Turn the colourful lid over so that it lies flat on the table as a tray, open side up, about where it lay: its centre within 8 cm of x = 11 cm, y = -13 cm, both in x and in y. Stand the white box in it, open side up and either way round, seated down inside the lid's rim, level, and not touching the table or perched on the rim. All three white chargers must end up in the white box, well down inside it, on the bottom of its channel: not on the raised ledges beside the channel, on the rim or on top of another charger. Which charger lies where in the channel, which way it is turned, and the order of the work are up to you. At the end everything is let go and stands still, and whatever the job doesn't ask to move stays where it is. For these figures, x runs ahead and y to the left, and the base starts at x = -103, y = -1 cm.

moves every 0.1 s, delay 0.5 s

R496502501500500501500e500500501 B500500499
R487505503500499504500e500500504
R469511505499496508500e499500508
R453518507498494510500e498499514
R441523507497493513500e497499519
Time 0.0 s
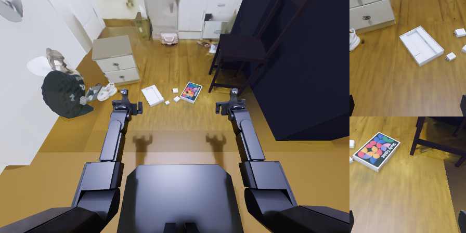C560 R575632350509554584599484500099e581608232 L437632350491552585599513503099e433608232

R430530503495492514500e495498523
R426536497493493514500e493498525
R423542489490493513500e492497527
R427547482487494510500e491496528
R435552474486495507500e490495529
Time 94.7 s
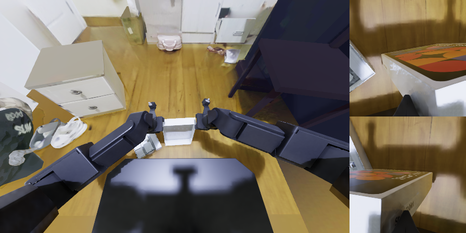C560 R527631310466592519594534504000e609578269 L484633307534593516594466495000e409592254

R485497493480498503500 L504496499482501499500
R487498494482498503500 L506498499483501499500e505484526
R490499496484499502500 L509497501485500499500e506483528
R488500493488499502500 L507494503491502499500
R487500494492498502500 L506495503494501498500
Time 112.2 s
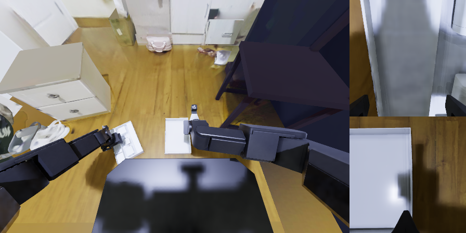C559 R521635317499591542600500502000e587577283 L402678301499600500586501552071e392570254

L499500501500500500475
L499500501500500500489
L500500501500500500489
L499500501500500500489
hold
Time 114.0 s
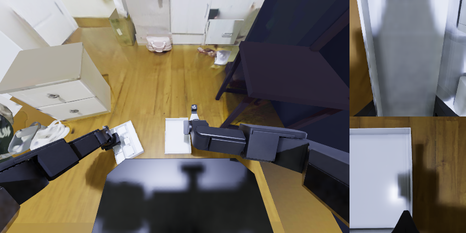C559 R521635317499591542600500502000e587577283 L403676300498600498585502552045e391570254

L540483515501508500490
L546487515501509499490
L542492512501508497490
L543493511501507497490
L538491511500507500490
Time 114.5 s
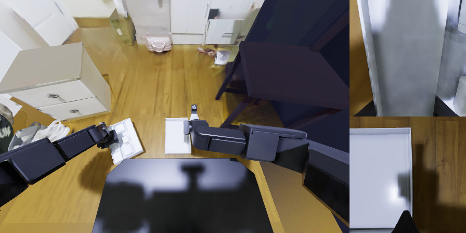C559 R521635317499591542600500502000e587577283 L406663299496600496586505550045e386564252

L534491512501506499490
L542491513502507497490
L542491510500507499490
L536492509500506499490
L541491512501507498490
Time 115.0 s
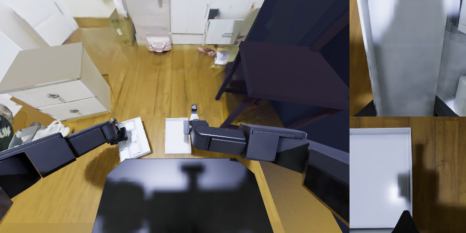C559 R521635317499591542600500502000e587577283 L419660302492599493591510541045e390566259

L541490511500508499490
L535492510500507498490
L539492511501507498490
L537492509500507500490
L534492508500506499490
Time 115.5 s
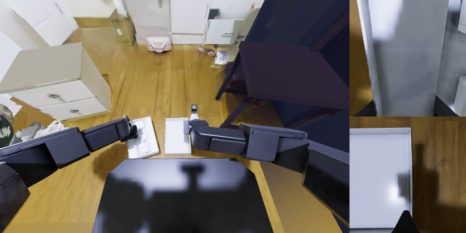C559 R521635317499591542600500502000e587577283 L434659305490599492594512533045e398568267

L537492511500506499490
L535492510500506501490
L531494510500505500490
L535493510500506499490
L533493509499506501490
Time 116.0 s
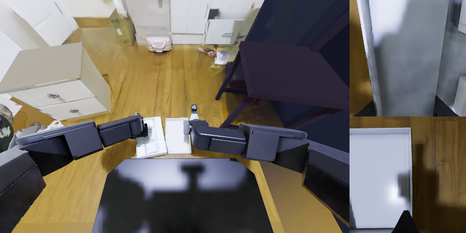C559 R521635317499591542600500502000e587577283 L448657308488599490596514522045e406569275

L528494510500505501490
L529494510501505499490
L523496508500504500490
L521497507500503501490
L521496508501503500490
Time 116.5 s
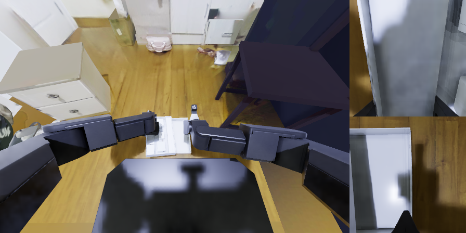C559 R521635317499591542600500502000e587577283 L462655310485598488598516513045e417570283

L518497507
L513499506500502499490
L511500505
L512500506501502500490
L512499506
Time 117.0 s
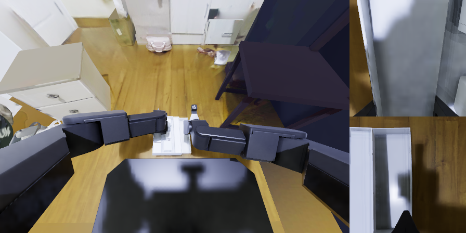C559 R521635317499591542600500502000e587577283 L473654312483598488598518506045e427569289

L511500505
L508502505
L505501504
L505500502
L506499500
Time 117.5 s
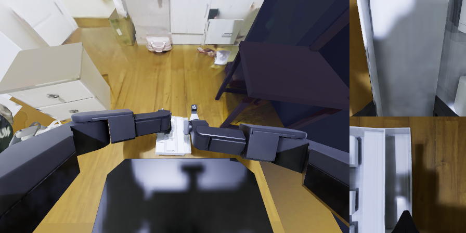C559 R521635317499591542600500502000e587577283 L477655313482598487598519503045e432570291

L506499500
L506499500
L506499500
L506499500
L504499500
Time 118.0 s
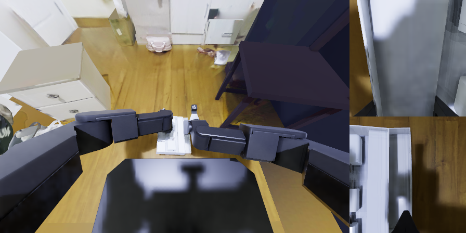C559 R521635317499591542600500502000e587577283 L478656314481597488598519503045e434570291

L503499500
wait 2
B501495500
B501491500
B501487500
B501484500
B502483500
B502482500
B502482500
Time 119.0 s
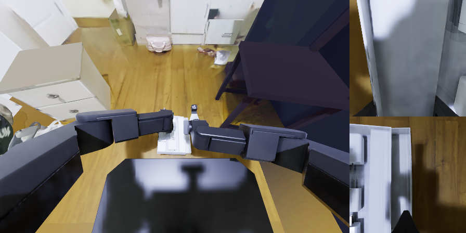C559 R521635317499591542600500502000e587577283 L479655315482598488598519503045e435570292

B501486500
B501491500
B501495500
hold
hold
